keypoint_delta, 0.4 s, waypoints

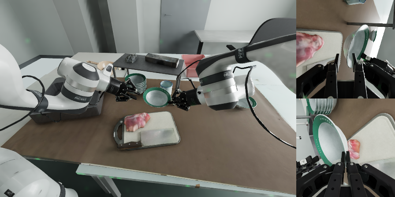R 109 455 500, -68 59 43, 51 80 -31, 5. L -72 422 520, 75 63 23, 60 -78 19, 30. Camera 623, -1 65 76, 100 2 0

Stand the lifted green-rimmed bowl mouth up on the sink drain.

R488494511501500502495492505 L501502500496503503501496504
